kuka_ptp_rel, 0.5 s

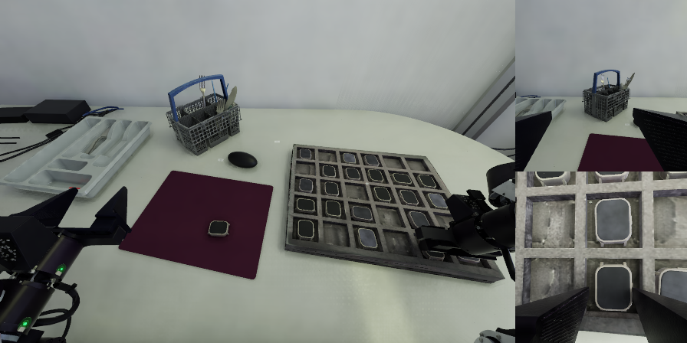R joints -26 79 33 -33 -5 -17, 211 -383 41, 19 -2 -98, -15 -99 0, 45. L joints 3 0 0 -1 1 -1, 241 296 202, 100 1 -4, 1 -100 2, 88. Camera 32 8 481, 69 1 -73, 1 -100 -1

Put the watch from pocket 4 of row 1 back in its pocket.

R: PTP_REL {A1 26.85, A2 -5.69, A3 2.41, A4 -7.48, A5 3.35, A6 10.41}
R: GRIP(51.8)
